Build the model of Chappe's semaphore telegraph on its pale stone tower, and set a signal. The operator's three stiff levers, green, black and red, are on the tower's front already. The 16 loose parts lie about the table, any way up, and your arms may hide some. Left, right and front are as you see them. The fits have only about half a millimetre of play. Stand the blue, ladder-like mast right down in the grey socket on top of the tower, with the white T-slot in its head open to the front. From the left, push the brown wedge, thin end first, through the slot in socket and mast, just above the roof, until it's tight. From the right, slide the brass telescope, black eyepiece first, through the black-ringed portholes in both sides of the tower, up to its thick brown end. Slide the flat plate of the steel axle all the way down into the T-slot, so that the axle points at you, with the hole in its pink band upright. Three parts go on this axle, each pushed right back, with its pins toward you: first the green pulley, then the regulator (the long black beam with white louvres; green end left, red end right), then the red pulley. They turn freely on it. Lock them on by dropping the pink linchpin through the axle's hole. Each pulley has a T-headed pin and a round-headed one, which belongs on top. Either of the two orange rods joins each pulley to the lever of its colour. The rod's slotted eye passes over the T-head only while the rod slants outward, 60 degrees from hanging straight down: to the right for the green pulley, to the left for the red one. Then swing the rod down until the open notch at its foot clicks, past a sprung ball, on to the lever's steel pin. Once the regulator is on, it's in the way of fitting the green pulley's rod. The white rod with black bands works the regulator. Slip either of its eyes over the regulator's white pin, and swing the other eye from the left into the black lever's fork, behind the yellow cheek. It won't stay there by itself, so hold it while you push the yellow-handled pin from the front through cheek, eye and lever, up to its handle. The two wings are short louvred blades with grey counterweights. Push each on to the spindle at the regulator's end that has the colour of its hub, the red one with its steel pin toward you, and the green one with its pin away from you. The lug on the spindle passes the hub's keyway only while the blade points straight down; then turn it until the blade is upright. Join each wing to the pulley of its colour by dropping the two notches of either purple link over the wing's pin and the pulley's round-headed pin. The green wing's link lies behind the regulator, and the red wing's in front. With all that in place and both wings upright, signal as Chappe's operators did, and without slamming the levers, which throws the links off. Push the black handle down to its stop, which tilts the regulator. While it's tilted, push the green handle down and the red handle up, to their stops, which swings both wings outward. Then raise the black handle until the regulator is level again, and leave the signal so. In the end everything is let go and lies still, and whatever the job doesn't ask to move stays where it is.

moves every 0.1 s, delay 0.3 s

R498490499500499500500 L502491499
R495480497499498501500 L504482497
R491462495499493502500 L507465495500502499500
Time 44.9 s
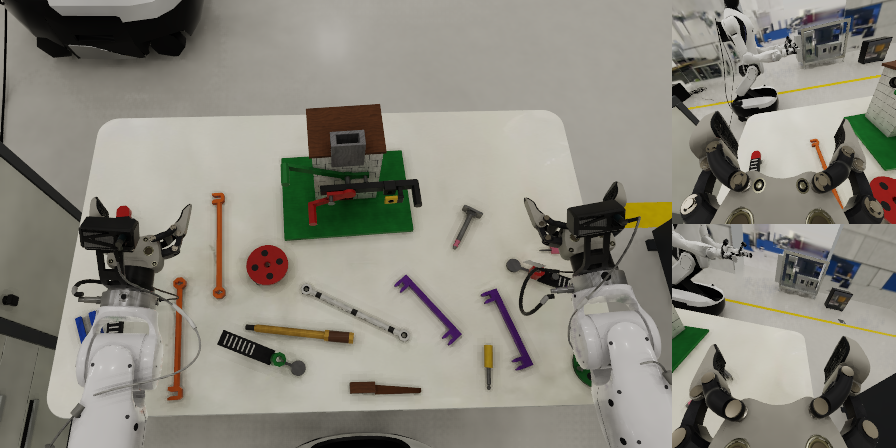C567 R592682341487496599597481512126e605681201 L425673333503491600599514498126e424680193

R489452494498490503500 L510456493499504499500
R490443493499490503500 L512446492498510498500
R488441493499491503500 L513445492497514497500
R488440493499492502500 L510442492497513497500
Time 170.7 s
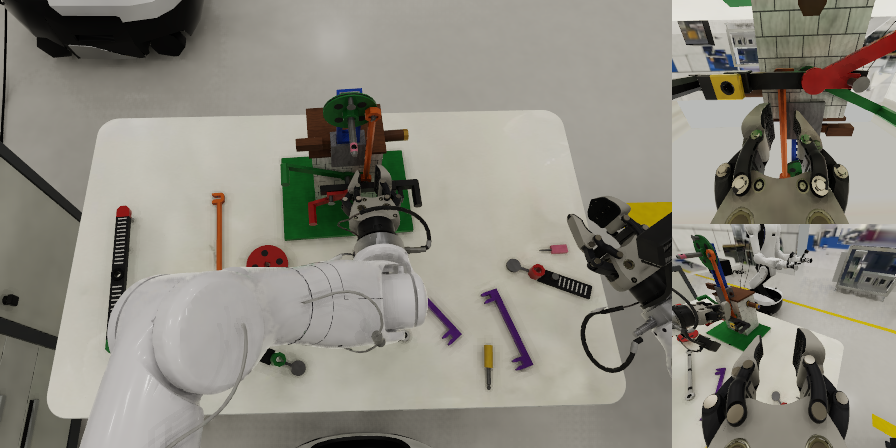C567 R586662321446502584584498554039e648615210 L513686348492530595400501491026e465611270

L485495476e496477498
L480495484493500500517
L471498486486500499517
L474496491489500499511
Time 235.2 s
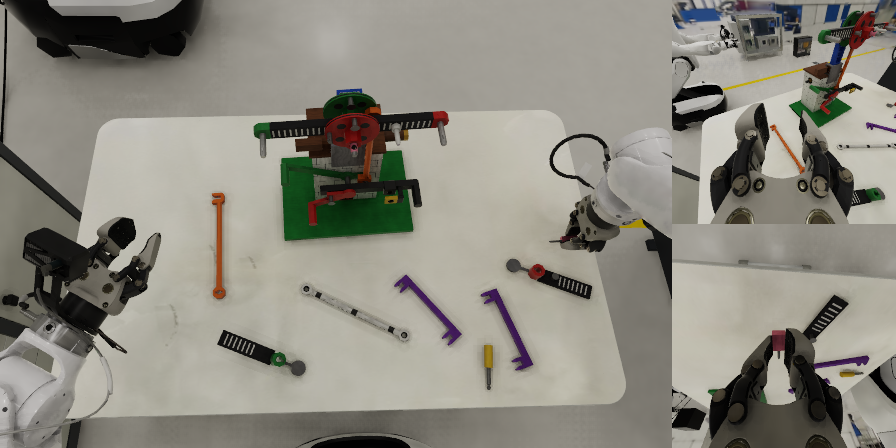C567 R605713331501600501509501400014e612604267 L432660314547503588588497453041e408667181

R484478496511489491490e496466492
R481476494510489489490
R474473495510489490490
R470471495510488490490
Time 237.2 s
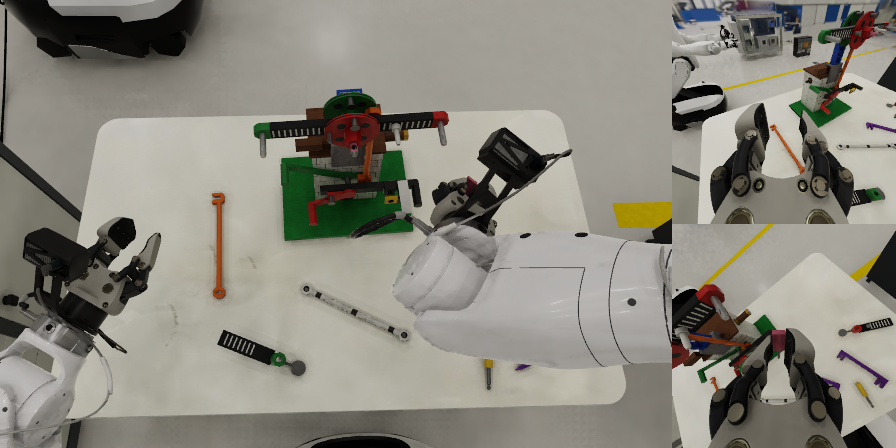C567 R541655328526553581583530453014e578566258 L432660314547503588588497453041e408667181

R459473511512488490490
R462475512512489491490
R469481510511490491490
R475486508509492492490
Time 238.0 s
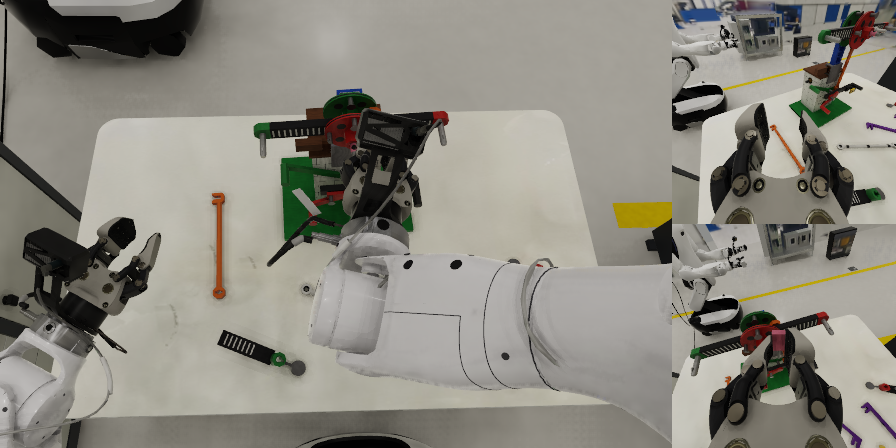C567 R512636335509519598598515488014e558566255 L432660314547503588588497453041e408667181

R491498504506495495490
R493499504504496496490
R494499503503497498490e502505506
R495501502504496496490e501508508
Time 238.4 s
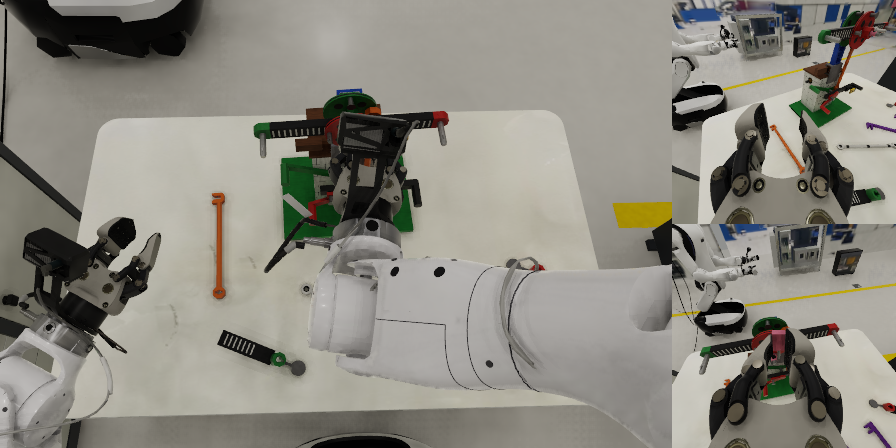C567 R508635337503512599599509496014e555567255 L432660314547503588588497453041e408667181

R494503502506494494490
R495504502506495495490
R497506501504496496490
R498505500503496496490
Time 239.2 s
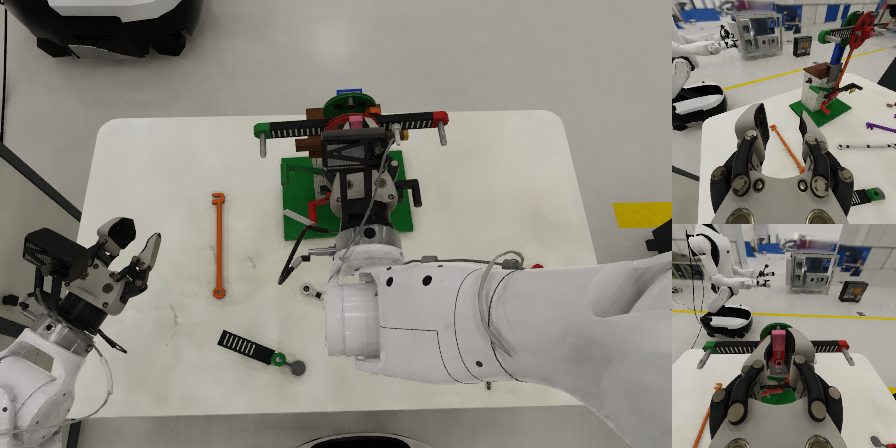C567 R505636338492499600600498508014e553571258 L432660314547503588588497453041e408667181

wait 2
R499504499
R499507499
R500507500
R501505501
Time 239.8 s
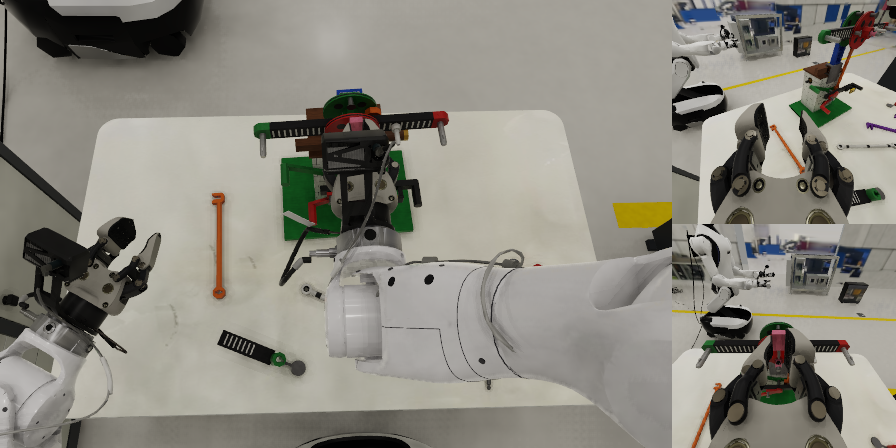C567 R505636338492498600600498508014e553572259 L432660314547503588588497453041e408667181

R500504501
R500504501
R500504501e503506506
R500504501e504506506
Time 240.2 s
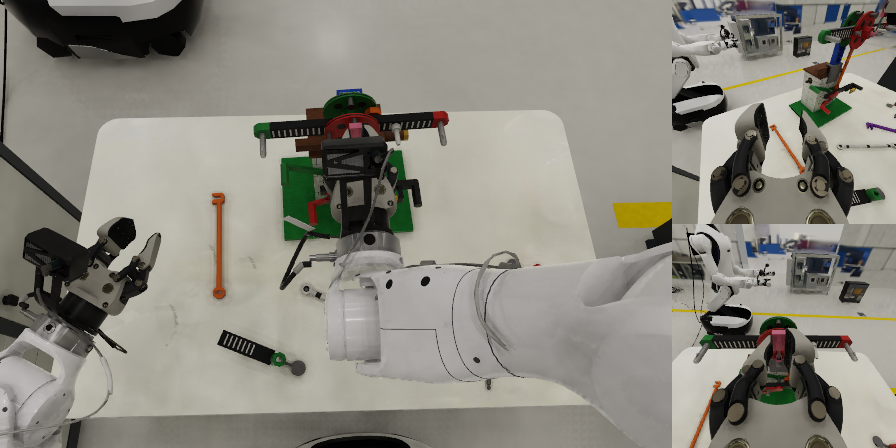C567 R505639338492499600600498508014e553573260 L432660314547503588588497453041e408667181

R500506501
R500506501
R500508500
R500507500
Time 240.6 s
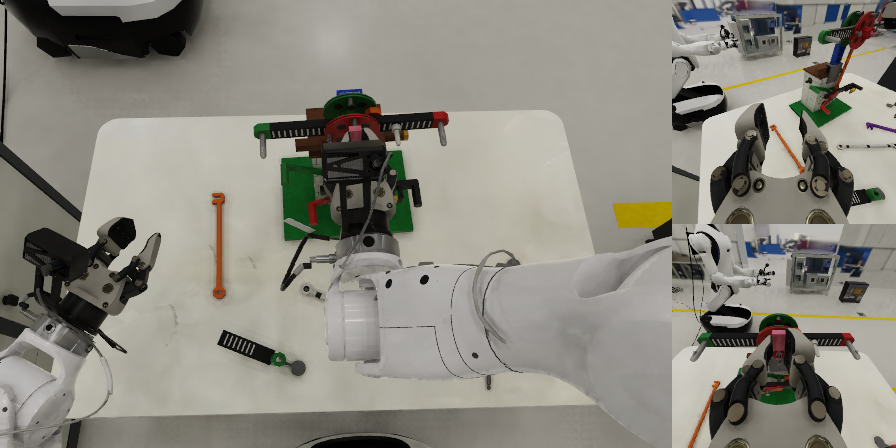C567 R505641338492498600600498508014e553575262 L432660314547503588588497453041e408667181

R500506500
R500506500
R500507500
R499505500
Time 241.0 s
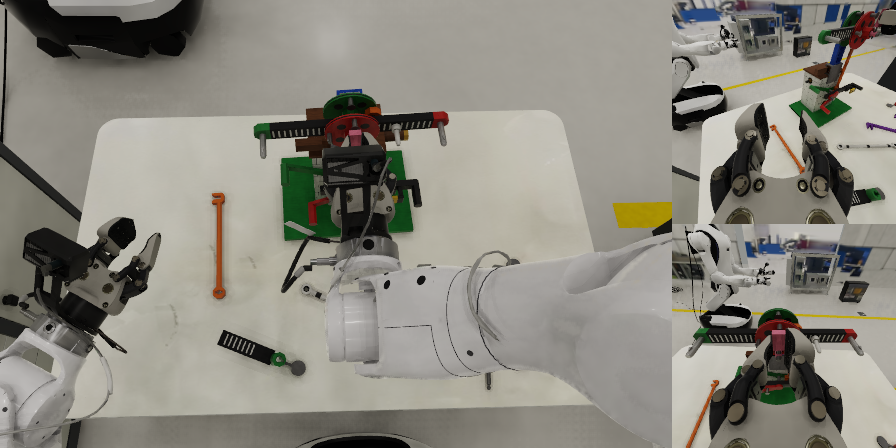C567 R505643338492498600600498508014e553577263 L432660314547503588588497453041e408667181

R499502500
hold
hold
L500500500501503503500
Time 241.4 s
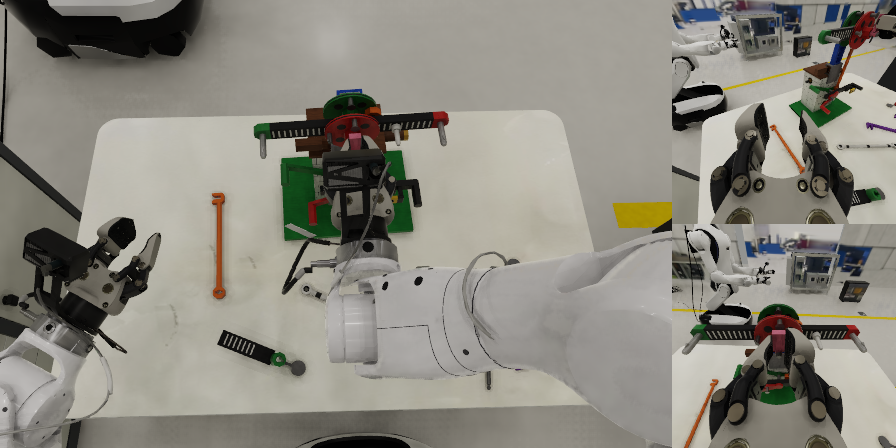C567 R505645338492498600600498508014e552578263 L432660314547503588588497453041e408667181

L500500500501505505500
R500500500500500500518 L499501501502508509500
R500500500500500500518 L500500501503511511500
R500500494500500500515 L499501503503512512487
R501500488 L500502503503513513487
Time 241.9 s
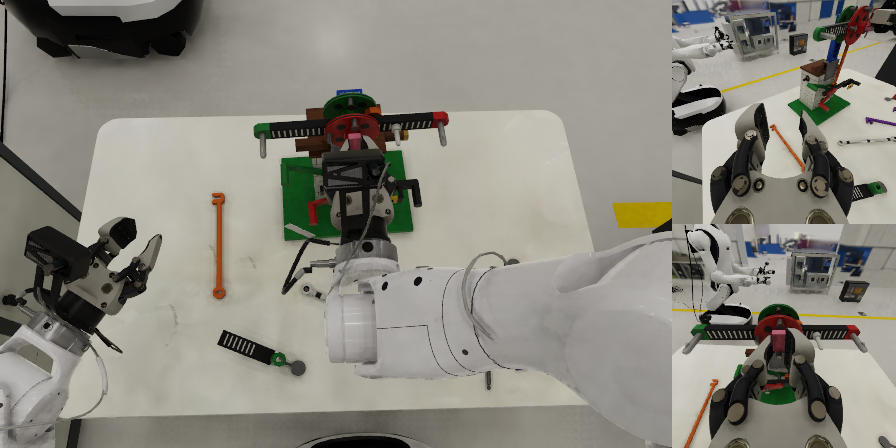C567 R505645338492498600600498508015e552578263 L433660314552504585585502448041e406665183

R500500478 L500503503503513514492
R501499473 L500502504503512513500e476471520
R505492470 L501503504503512512500e476467520
R510485470 L501506503502512512500
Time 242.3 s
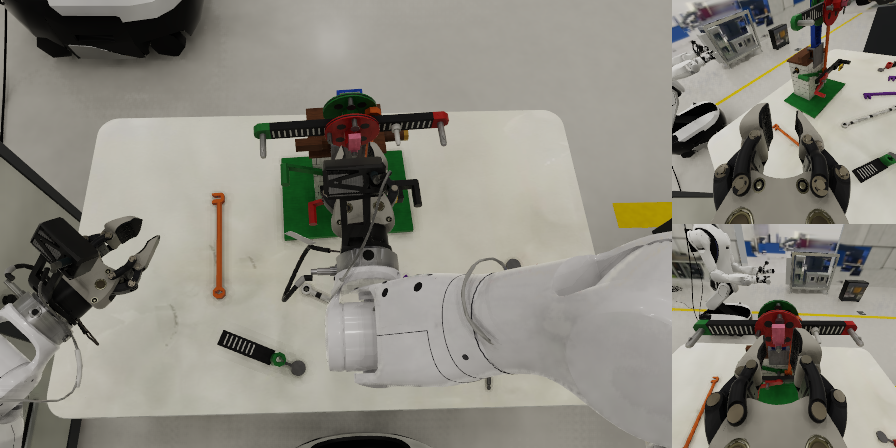C567 R505645335492499600600498508031e552577262 L434660314566512574572519433030e399659189

R508485478 L500505502501508508500
R512482485494498499500 L500503504502507508500e489479515
R519477487488496499500 L502505503502509510500e488475518
R518475490490497500500e535463470 L500506503501508509500
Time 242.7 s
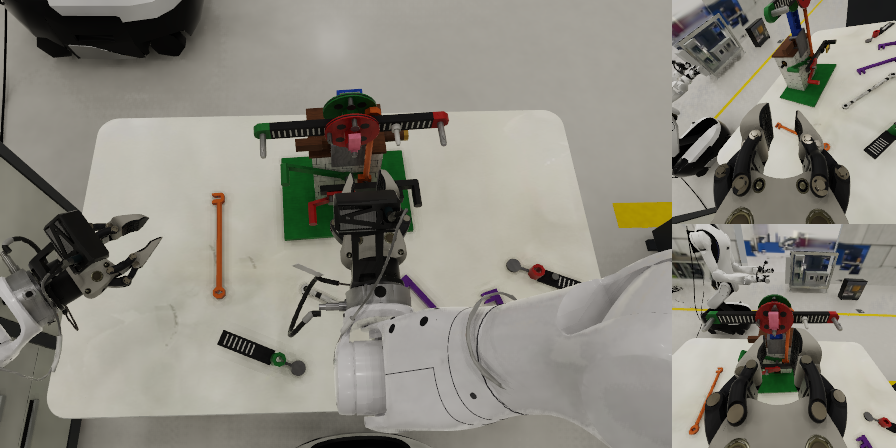C567 R508643323492499600600498508031e551571257 L435661315575521563555532423029e391650197

R520478491490497499509e538468468 L501506503502509509500
R524476492488496499509 L502506504503510510500e498490520
R523478495490498500506 L502503505502508507500e496486517
R525482496490497499500 L501505504502508508500
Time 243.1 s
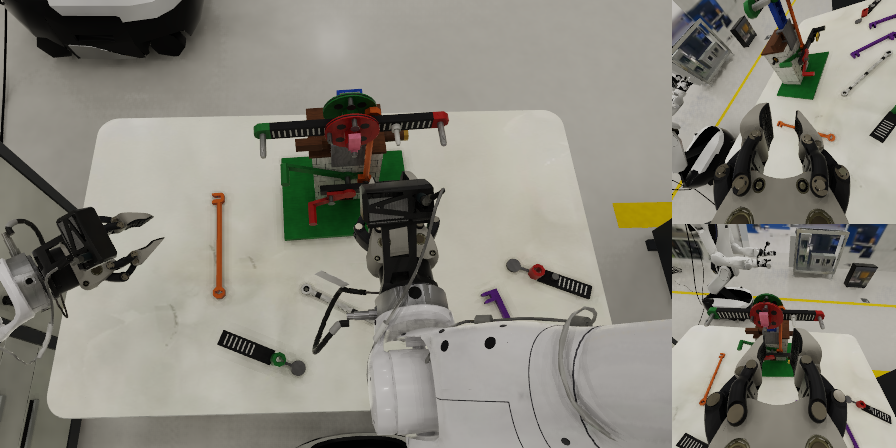C567 R515636318488514598599497513033e563558248 L435663316579530554541540418029e388644203

R530483496488496498500 L502508504502510510500
R528483498491498499500 L502505505502508508500
R528488499490497499500 L502505505502508508500e500489516
R533492498487495498500 L503509504502510510500e500487518
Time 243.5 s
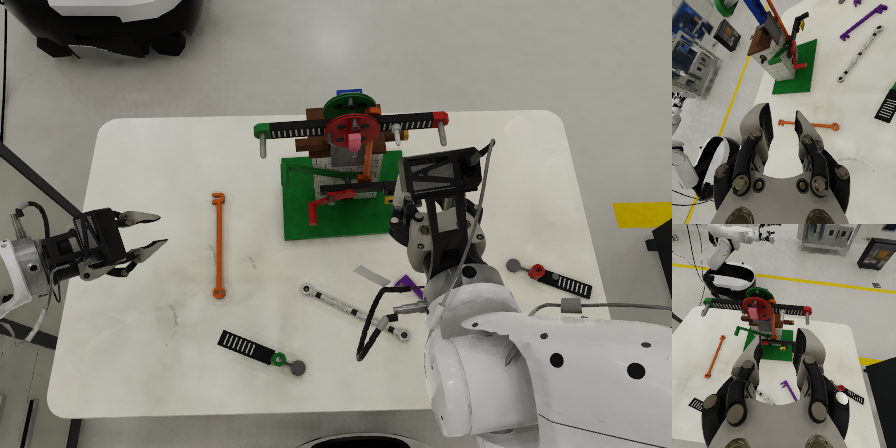C567 R524629316483532593598497519040e583551236 L436666317581539544523547415029e388641210

R531490500491497499500 L501508504502508509500
R531494502493495499500 L502507505503508508500
R534501502492492499500 L503510504503509509500
R534501503494494499500 L503508504502508508500
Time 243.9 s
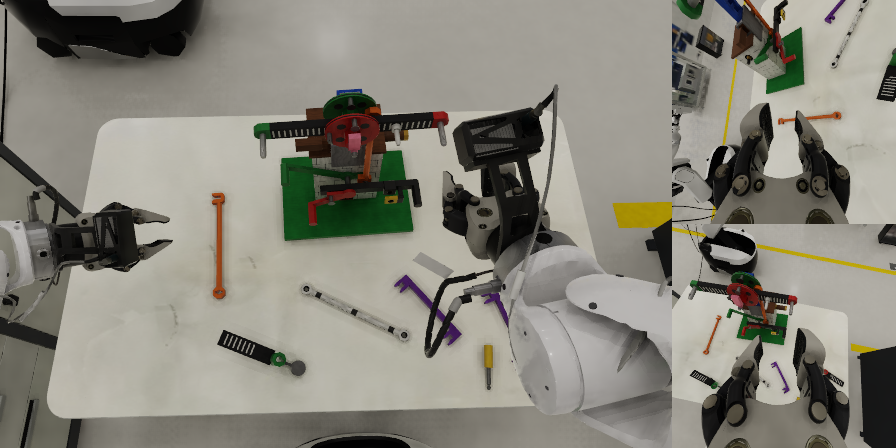C567 R536625315479548585597498525040e601550224 L438669318580549534505551414029e389639217

R533504503502494501500 L503508504502508508500e502488516
R533509503508493503500e538524489 L503511505502509509500e503486518
R532515500507494504500e537526491 L501512504502509509500
R528518500508495505500 L502510504502508508500
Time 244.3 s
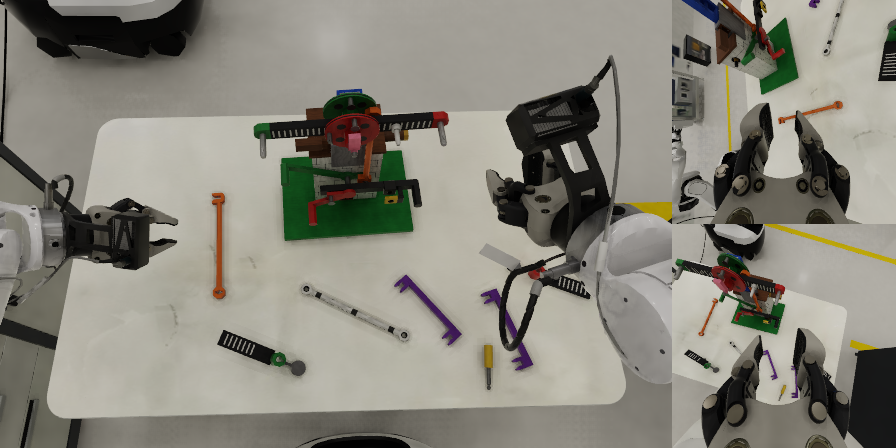C567 R548625316471555578593498536040e612554216 L439673319578558526489553416029e390637223

R529520501510496505500 L502511504502508508500
R529524500509496505500 L503512504502509509500
R528525501509496505500 L503512504502509509500
R527527502510497506500 L503512504502509508500
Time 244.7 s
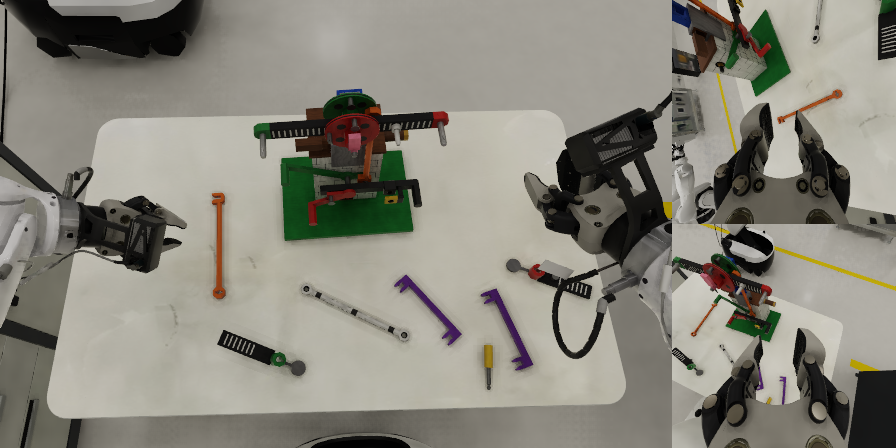C567 R560630317461543581589497545040e625563214 L440678320573567518472552420029e392634230

R528529502509498506500 L502513504502509508500e507490515
R517519501504499504500 L501508503501505505500e503490509
R515519501505499504500 L500508503501505506500
R517523502510497506500 L501512504503508509500
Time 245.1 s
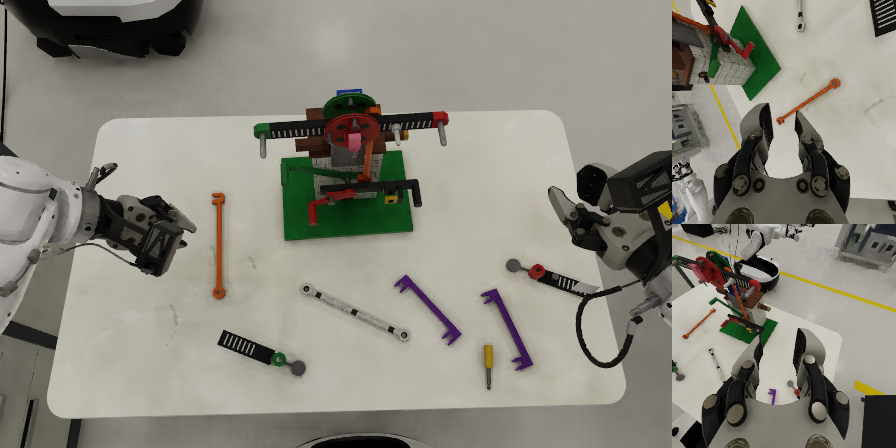C567 R571640319452527584586497550040e633572216 L441683321566575510455550426029e395633236

R522531502509498506500 L503514503502509509500
R521531502508498505500 L503515503502510509500
R520531502508498506500 L502518504503512511500
R515522502505499504500 L502513503502508508500
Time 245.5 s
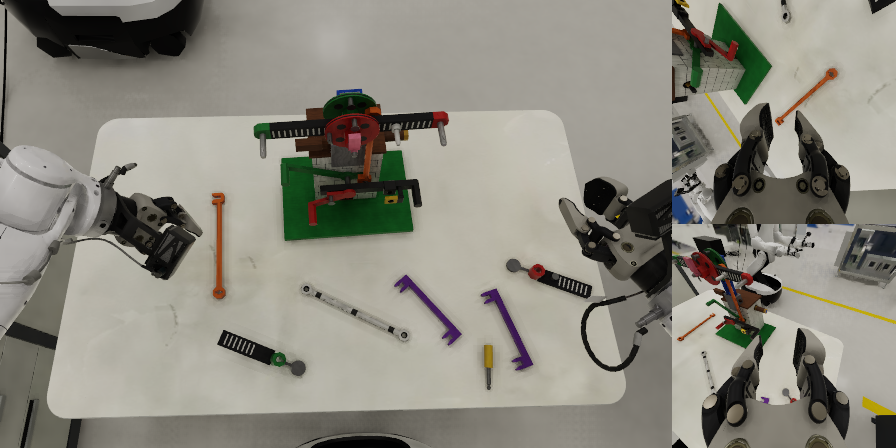C567 R577649320448514584585498553040e638583220 L442688322558581506443546432029e397630240

R511516501 L502513502502508509500e509492512
R508513502 L501518503503512512500e512491515
R505510501 L503521503503514513500
R502503501 L501521504503513513500
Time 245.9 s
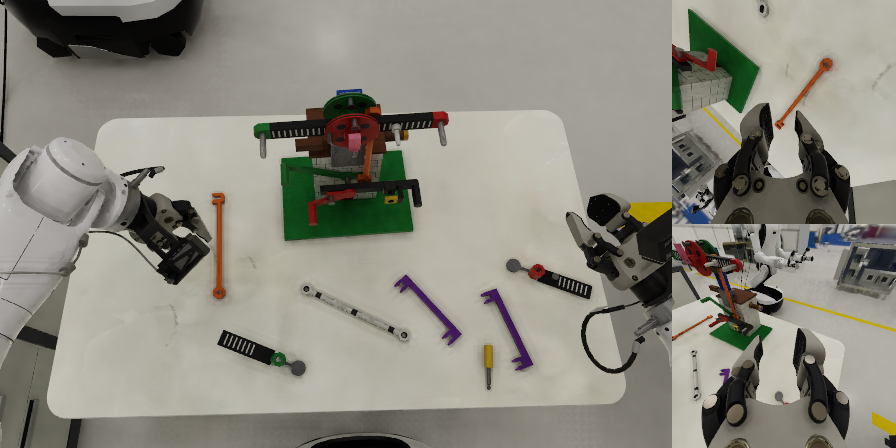C567 R584660320445504584584498555040e644598221 L443694323548588501428539442029e401629245

L501519503503513514500
L501517503502513513500
L501510502502509508500
L500509501502507507500e508490508
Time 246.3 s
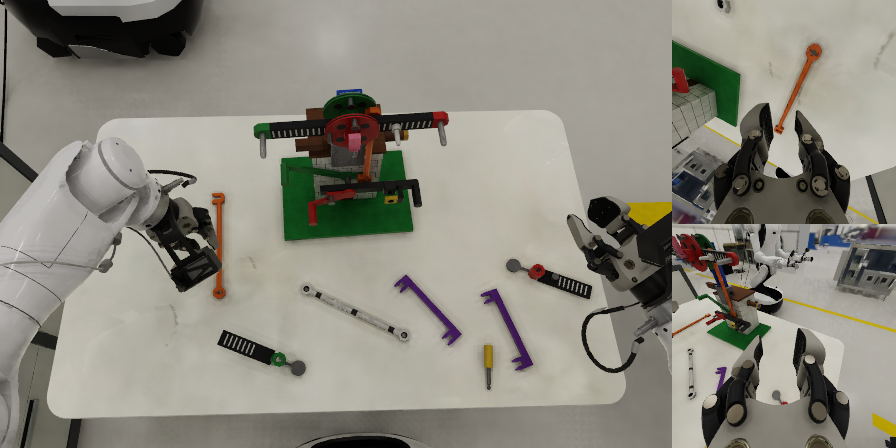C567 R586662321445503584584498555040e645601221 L444702324530595497413526459029e405627251

L499509502502508508500e509487509
L500509501501509508500
L500505502501505505500
L499505502502505506500
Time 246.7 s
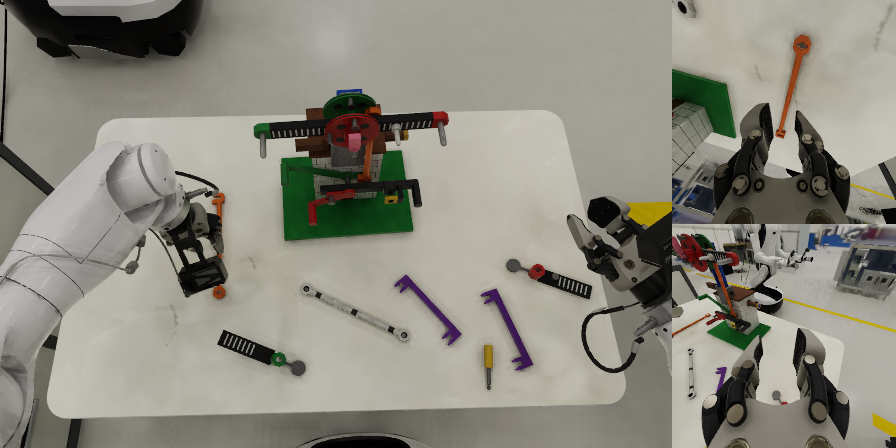C567 R586662321445503584584498555040e645601221 L444708325517598496406515471029e409626254

L499506502502507507500
L501507500502508507500e509490507
L501505501502507506500e508488507
L499503501501506506500
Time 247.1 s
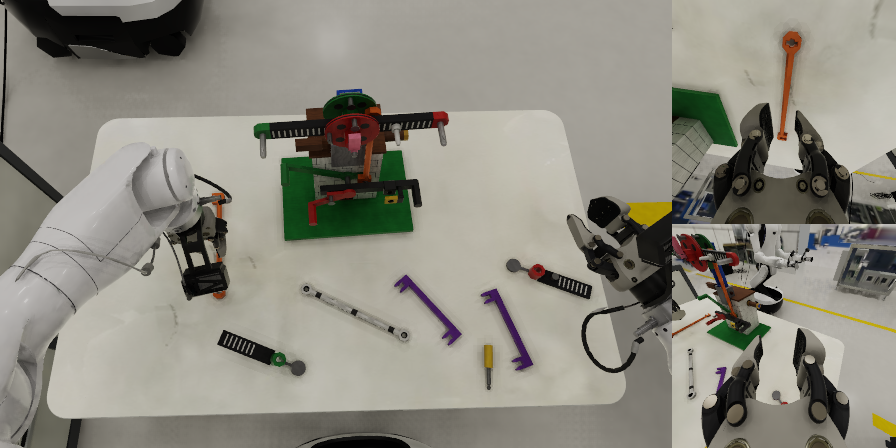C567 R586662321445503584584498555040e645601221 L444710325508600497402507480029e412624257

L500502500501503503500
hold
hold
hold
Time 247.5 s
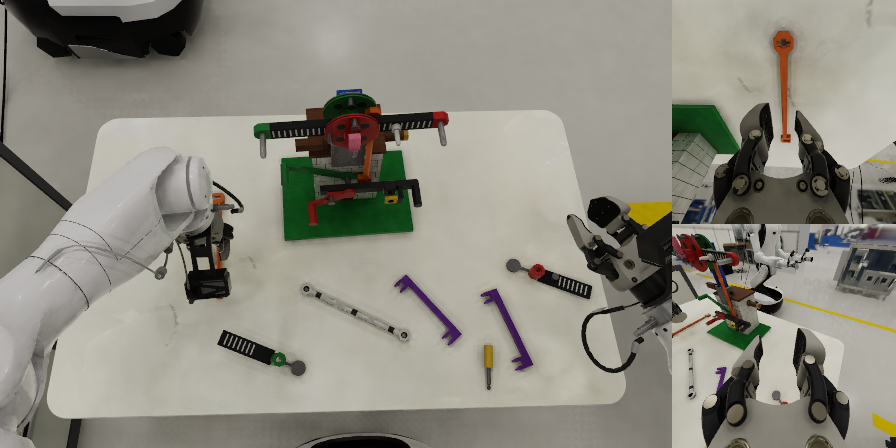C567 R586662321445503584584498555040e645601221 L444713325500600498401500489029e415621259

hold
L499508501
L499517501
L499524499
L500525499
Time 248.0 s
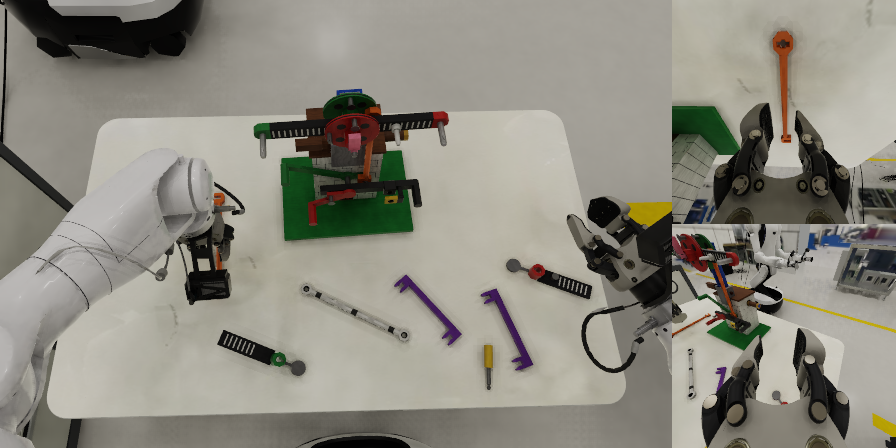C567 R586662321445503584584498555040e645601221 L444713325499600499401499489029e415622259

L500520499e510506505
L500516498e509502504
L498507500499500501471
L499501501500500500471
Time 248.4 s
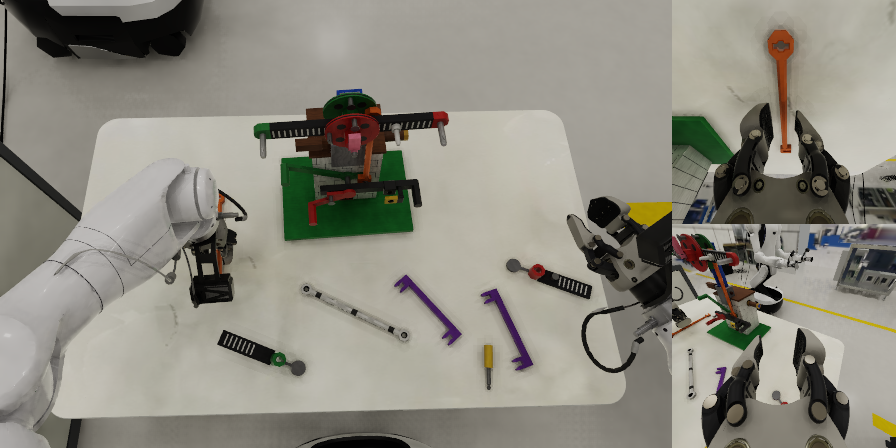C567 R586662321445503584584498555040e645601221 L444721326499600499401499489029e417625260

L500500500500500500483
L501500500500500500492
L501500500500500500492
L501500500500500500492
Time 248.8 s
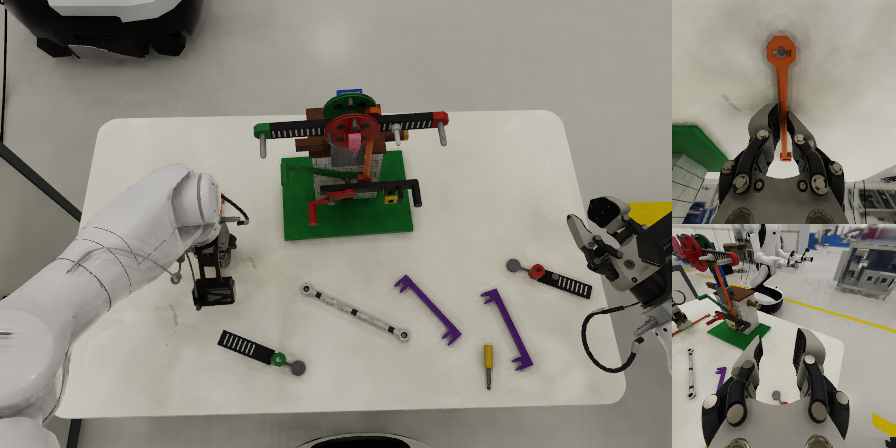C567 R586662321445503584584498555040e645601221 L444724325499600498401499489009e419625261

L500494500
L500487500
L500478500
L500474500
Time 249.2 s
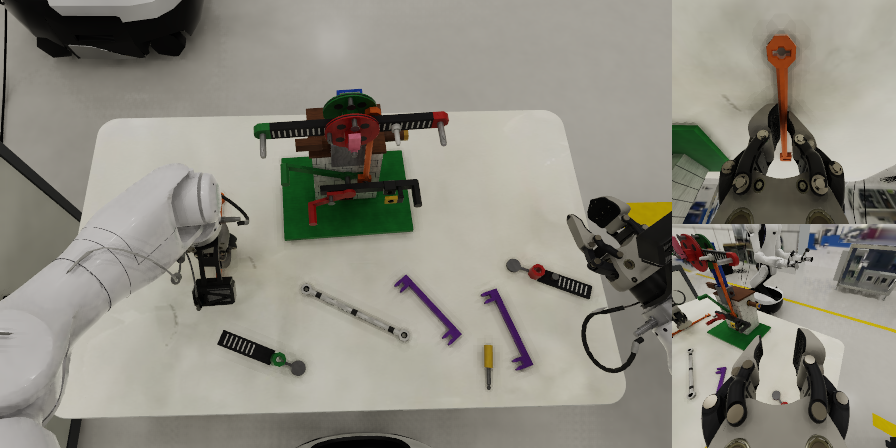C567 R586662321445503584584498555040e645601221 L444723325499600498401499489009e419625261

L500478501
L500484501
L500492499
L500497500
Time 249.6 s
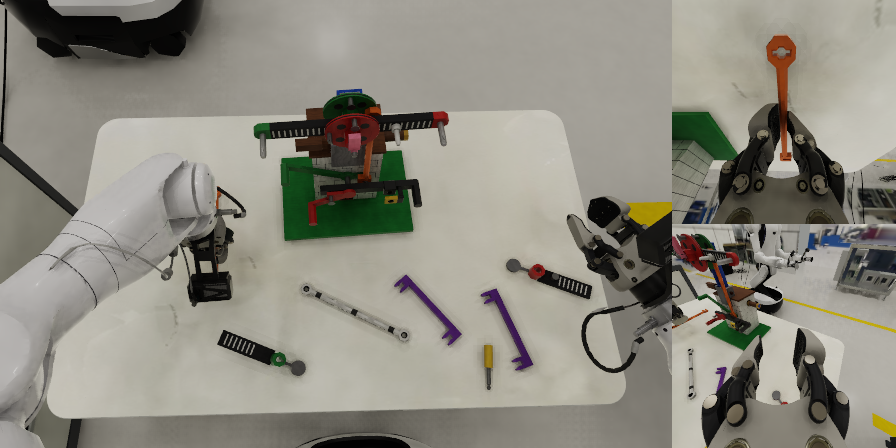C567 R586662321445503584584498555040e645601221 L444715325499600498401499489009e417621260

hold
hold
L500498500501498498492
L501496500503495495492
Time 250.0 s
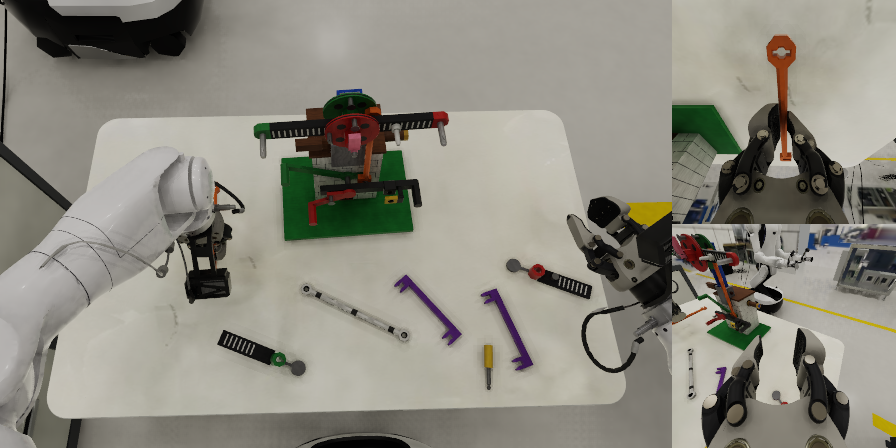C567 R586662321445503584584498555040e645601221 L444712326499600498401499489009e415619260

L503491501506491491492
L505488500507489489492
L507486499508489488492
L510484498508488487492
L512483498508488486492
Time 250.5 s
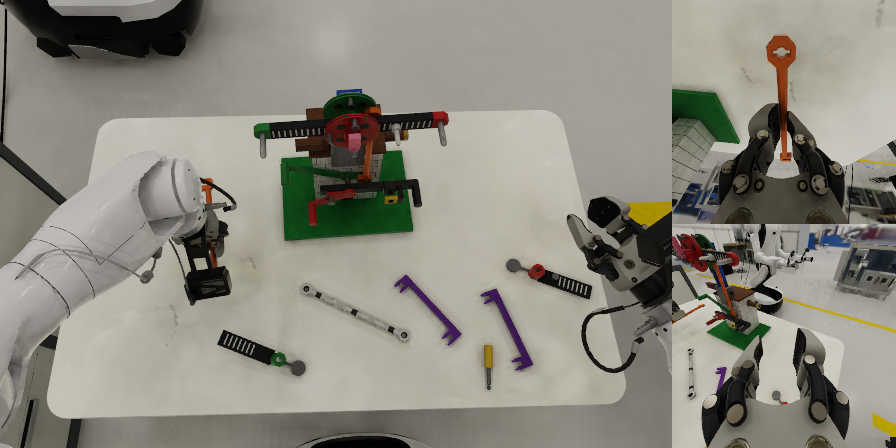C567 R586662321445503584584498555040e645601221 L444710326507600505402508480009e410619256

L513483499508488487492
L514482498508488487492
L515480498508488487492
L515480498508488487492
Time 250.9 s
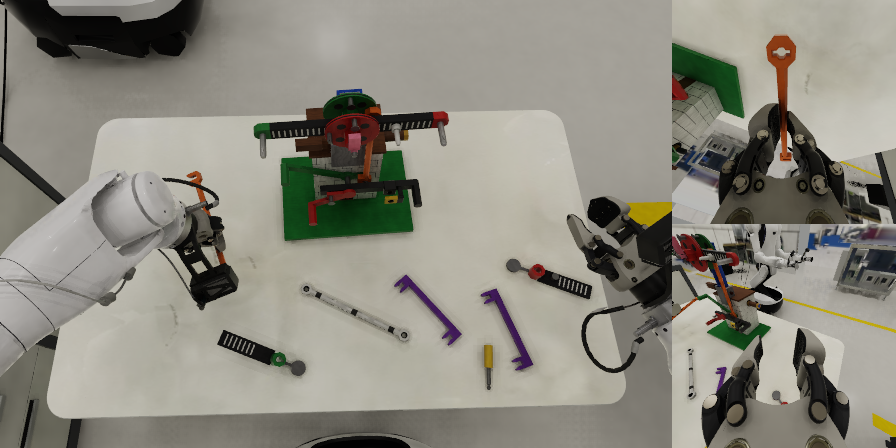C567 R586662321445503584584498555040e645601221 L447703326522595520411528465009e400620246

L517480498508488487492
L517480497508488487492
L518479497508489488492
L519479498508489488492
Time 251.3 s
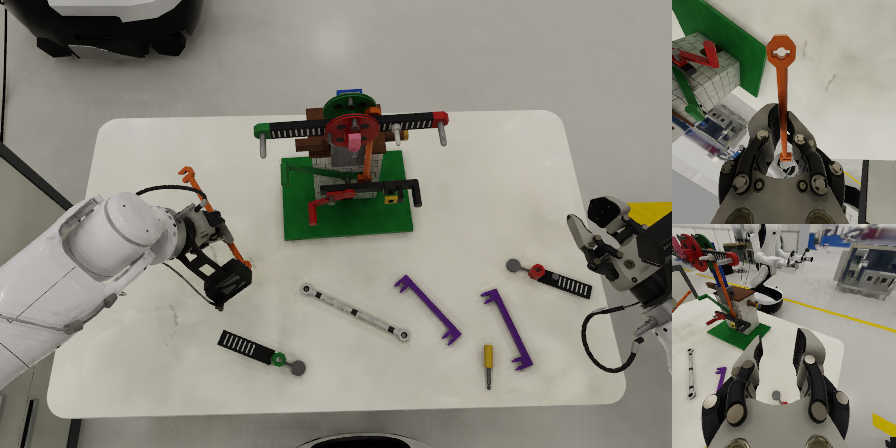C567 R586662321445503584584498555040e645601221 L453695327533587538425548454009e394623237

L519478498508488487492
L518478498508488487492
L519479498508488487492
L519479499508488487492
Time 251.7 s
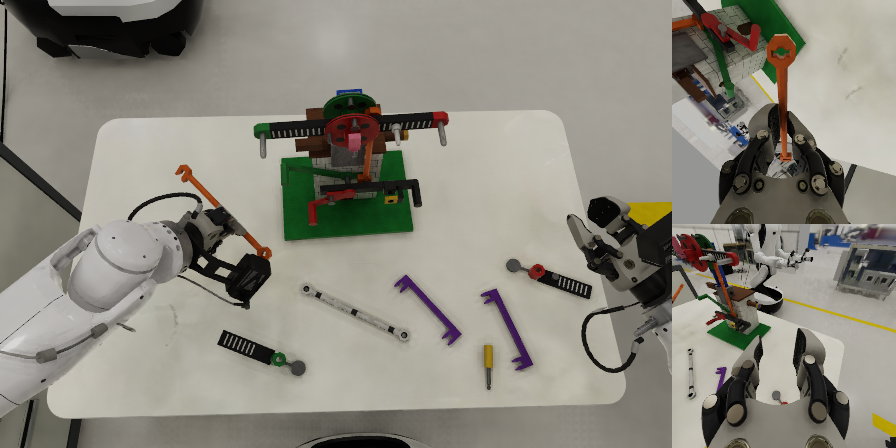C567 R586662321445503584584498555040e645601221 L459686327539574554444566450009e390626230

L519480498508488487492
L518480499508488488492
L519481499508488488492
L519481500508489487492
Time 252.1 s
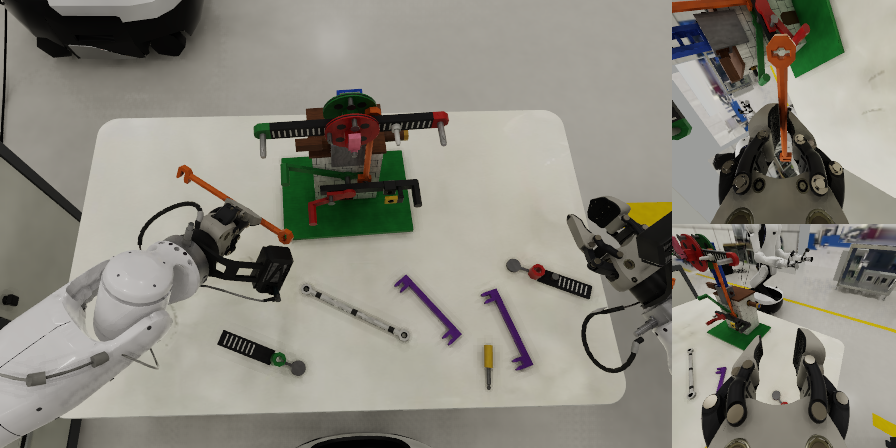C567 R586662321445503584584498555040e645601221 L466677328539559571467581451009e389628227

L518483499508489487492
L516484501508488487492
L517485501507489487492
L515485502507488488492
